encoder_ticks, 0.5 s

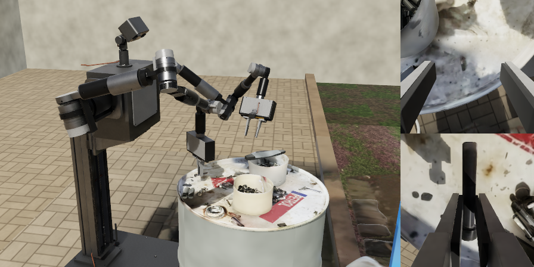R joints 17 95 -25 -88 109 65 34, 362 -60 54, 0 0 -100, 78 -63 0, 7. L joints -138 -71 126 -102 -73 106 40, 511 209 152, -9 -49 -87, -98 18 0, 44. Camera 945 -1680 856, -32 88 -34, 94 34 0
2238,3126,1760,1047,3290,2790,2429,7,474,1234,3479,891,1215,3249,2500,44

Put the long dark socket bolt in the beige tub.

2261,3028,1787,1183,3344,2895,2211,0,474,1234,3479,891,1215,3249,2500,43
